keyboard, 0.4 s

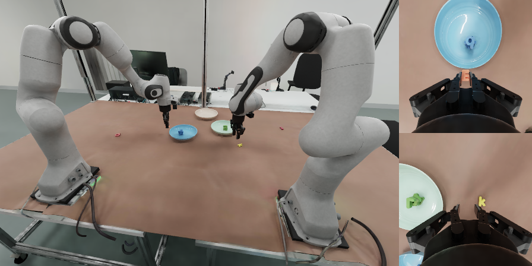R 241 569 897, 1 100 -1, 37 -1 -93, 40. L -219 542 981, 1 100 0, 10 0 -99, 18. Camera 625, 0 53 85, 100 0 0

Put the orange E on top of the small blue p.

R> d7 f6 s19 q1 L> d35 r4 s5 x18
